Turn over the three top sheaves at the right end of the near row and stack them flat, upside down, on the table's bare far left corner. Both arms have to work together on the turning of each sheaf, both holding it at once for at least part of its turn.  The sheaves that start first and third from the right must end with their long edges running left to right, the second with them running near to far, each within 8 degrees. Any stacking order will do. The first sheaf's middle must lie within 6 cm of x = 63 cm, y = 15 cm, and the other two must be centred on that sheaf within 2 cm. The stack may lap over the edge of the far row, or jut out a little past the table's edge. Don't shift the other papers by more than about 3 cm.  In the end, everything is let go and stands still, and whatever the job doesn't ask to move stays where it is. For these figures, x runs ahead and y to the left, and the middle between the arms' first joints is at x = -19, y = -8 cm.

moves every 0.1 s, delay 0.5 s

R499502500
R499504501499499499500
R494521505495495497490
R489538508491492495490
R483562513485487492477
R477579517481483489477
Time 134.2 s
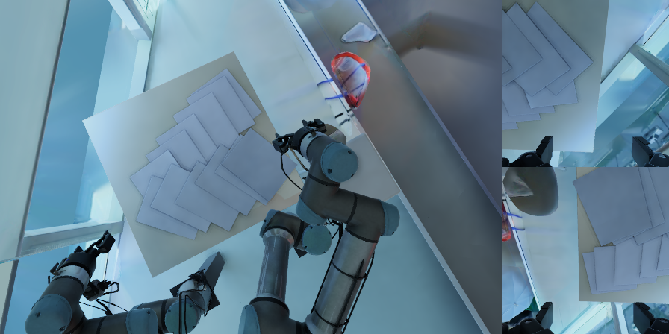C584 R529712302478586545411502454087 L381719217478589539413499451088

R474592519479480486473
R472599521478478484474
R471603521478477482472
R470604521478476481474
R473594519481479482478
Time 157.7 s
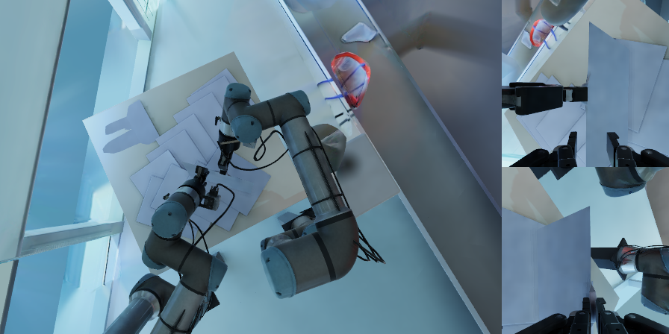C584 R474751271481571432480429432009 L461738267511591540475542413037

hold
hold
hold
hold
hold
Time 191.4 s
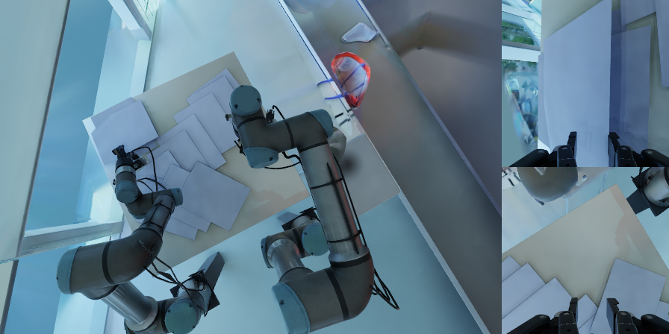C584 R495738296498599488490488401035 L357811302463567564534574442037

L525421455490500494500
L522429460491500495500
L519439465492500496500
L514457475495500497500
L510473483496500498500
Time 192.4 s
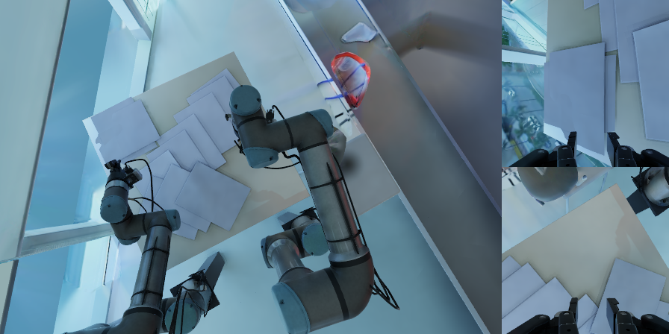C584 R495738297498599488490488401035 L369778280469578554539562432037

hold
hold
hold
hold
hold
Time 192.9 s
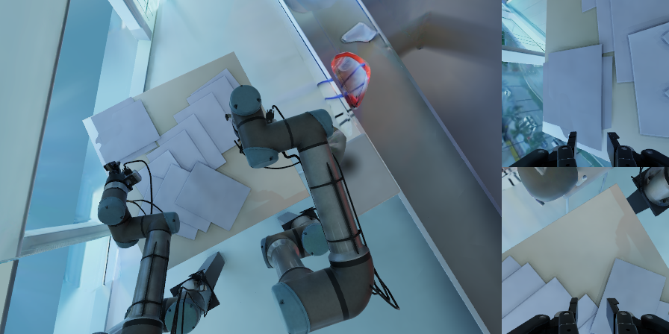C584 R495738297498599488490488401035 L370776279469579553539561431037

hold
hold
hold
hold
hold
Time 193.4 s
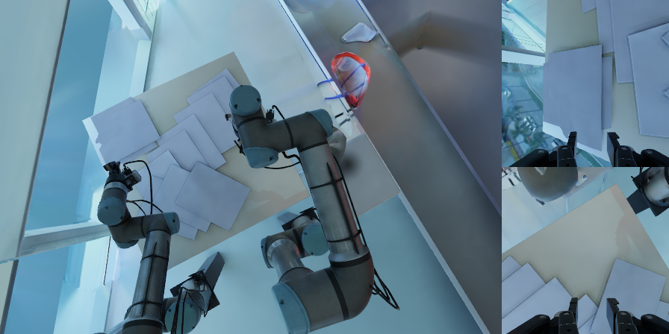C584 R495738297498599488490488401035 L370776279469579553539561431037

hold
hold
hold
hold
hold
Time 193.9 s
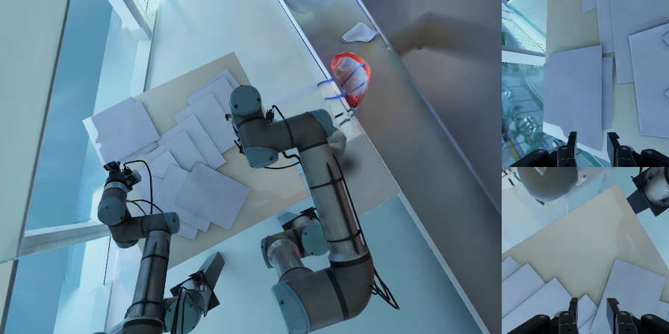C584 R495738296498599488490488401035 L370776279469579553539561431037

done
